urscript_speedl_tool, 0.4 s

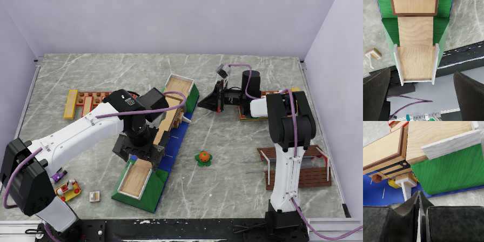R 97 903 634, -95 19 24, 30 47 83, 0. L -93 810 360, 10 99 5, 95 -8 -32, 86. Camera 974, 3 85 52, 100 -3 0

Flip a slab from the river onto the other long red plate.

speedl(in_tool([0.000, 0.000, 0.000, 0.00, 0.00, 0.00]), a=5) # right
rq_move(255) # right
speedl(in_tool([0.002, 0.000, -0.001, 0.00, 0.00, -0.01]), a=5) # left
rq_move(0) # left
